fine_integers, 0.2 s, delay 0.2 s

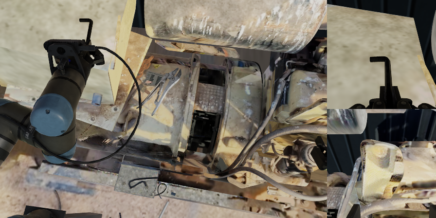R 379 -483 1336, 85 0 -53, 0 -100 1, 88. L 544 232 1406, 88 9 -47, 11 -99 1, 12. Camera 146 -41 2064, 34 4 -94, 13 -99 0
37862,-48270,133584,27405,118,15175,8755,54419,23242,140586,-26503,-1505,-15822,1164

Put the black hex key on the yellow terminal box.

37863,-48269,133584,27405,119,15175,8760,54410,23245,140127,-26518,-1490,-15783,45
